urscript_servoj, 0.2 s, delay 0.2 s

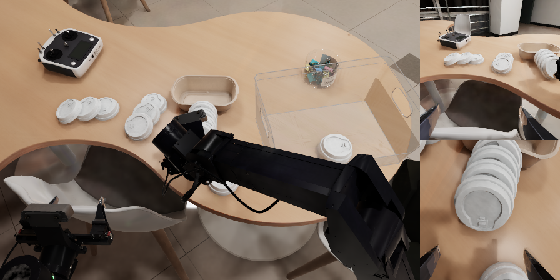R joints 52 126 100 -34 32 31, 402 53 61, 65 -1 -76, 14 -98 13, 87. L joints -5 2 0 -5 -4 3, 246 294 124, 98 -1 -17, -2 -100 -5, 88. Camera 2 2 699, 56 4 -83, 1 -100 -5
servoj([0.9041, 2.1977, 1.7460, -0.5942, 0.5541, 0.5400]) # right
rq_move(1) # right
servoj([-0.0956, 0.0349, 0.0083, -0.0939, -0.0719, 0.0490]) # left
rq_move(0) # left

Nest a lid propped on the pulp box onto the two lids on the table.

servoj([0.9242, 2.2213, 1.7284, -0.4647, 0.6801, 0.5536]) # right
rq_move(0) # right
